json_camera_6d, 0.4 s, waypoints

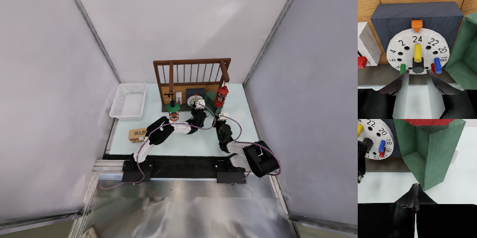R 259 -21 956, -5 -84 54, 100 -5 1, 0. L 128 -100 997, -2 -85 53, 100 -3 1, 30. Camera 961, -2 -50 -86
{"right": {"position": [0.259, -0.021, 0.956], "rotation": [-0.017, -0.544, -0.839, 0.999, -0.050, 0.013], "gripper": 0.000}, "left": {"position": [0.128, -0.100, 0.997], "rotation": [-0.008, -0.533, -0.846, 1.000, -0.026, 0.006], "gripper": 0.030}}

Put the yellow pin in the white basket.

{"right": {"position": [0.259, -0.021, 0.956], "rotation": [-0.017, -0.544, -0.839, 0.999, -0.050, 0.013], "gripper": 0.000}, "left": {"position": [0.126, -0.107, 0.988], "rotation": [-0.030, -0.522, -0.852, 0.999, -0.034, -0.014], "gripper": 0.030}}
